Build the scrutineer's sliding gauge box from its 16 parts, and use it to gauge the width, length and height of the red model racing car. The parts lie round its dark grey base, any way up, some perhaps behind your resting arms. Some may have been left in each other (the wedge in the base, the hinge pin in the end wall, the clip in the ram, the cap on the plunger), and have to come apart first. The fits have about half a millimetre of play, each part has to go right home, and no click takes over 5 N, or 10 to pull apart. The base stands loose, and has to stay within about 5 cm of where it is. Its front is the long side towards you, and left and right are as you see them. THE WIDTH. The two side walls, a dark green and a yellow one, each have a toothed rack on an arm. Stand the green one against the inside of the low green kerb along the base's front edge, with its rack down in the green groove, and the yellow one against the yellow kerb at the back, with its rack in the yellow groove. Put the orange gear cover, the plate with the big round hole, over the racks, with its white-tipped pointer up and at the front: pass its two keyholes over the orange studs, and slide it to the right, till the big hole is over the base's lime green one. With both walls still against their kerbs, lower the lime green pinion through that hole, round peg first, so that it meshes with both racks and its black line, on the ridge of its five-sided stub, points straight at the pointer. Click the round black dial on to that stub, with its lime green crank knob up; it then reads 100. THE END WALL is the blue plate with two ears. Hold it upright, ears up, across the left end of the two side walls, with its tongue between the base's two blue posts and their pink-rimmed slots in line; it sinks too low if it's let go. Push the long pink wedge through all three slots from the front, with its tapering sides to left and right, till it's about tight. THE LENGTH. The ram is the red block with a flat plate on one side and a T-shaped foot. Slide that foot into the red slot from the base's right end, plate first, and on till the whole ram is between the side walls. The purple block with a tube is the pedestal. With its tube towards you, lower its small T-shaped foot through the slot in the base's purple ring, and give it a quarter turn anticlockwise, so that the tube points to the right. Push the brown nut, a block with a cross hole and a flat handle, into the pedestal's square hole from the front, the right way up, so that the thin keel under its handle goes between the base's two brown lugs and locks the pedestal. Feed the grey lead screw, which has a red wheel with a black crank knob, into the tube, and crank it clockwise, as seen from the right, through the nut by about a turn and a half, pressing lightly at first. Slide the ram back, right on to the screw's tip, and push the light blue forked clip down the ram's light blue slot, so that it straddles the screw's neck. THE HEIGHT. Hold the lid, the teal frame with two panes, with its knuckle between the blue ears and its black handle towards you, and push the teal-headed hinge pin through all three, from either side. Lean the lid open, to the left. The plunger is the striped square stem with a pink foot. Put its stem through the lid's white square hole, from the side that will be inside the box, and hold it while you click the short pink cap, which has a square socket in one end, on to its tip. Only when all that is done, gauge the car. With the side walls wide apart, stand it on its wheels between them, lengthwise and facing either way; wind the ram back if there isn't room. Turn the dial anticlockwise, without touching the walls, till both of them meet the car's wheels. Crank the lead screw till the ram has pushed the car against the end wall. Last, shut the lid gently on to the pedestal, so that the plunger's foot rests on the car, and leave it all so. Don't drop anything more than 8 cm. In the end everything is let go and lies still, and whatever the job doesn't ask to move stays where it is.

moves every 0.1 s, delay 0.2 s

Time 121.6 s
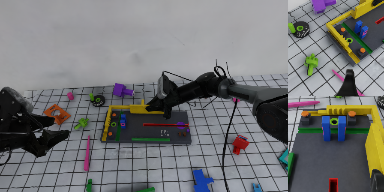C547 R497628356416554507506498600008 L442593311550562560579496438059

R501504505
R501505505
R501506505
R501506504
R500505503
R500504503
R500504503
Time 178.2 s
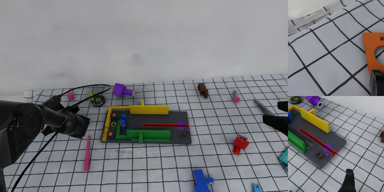C547 R573587316450552569581499559059 L407633354431549553560498580010

L499489499
L500491500
L500492500
L499491500
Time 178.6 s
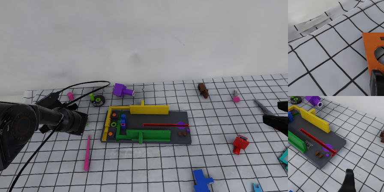C547 R573587316450552569581499559059 L407632354431549553560498580010

L500493500
L499495500
L499498499
hold
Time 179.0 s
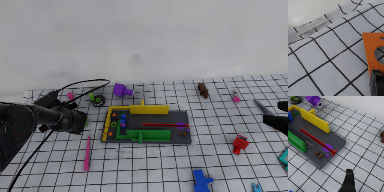C547 R573587316450552569581499559059 L407630354431549554560497580010

hold
hold
hold
hold
hold
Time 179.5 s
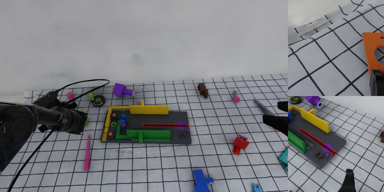C547 R573587316450552569581499559059 L407630354431548554560497580010

hold
L506497501501503500491
L511494502501506500491
L522488503502512501491
L534484505503519501491
L544483504503524500491
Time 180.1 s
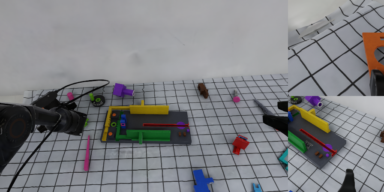C547 R573587316450552569581499559059 L410627353433547558565497576010

L548484503503526499491
L549487499502526499491
L550489495501525499491
L536494496500518499491
